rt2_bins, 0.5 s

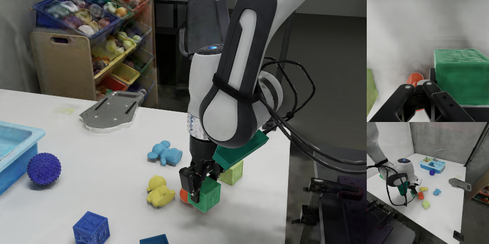R 448 -112 67, 2 1 -100, 52 85 2, 55. Camera 333 551 644, 21 -84 -50, -97 -24 0

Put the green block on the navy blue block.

0 128 128 129 128 128 127 211
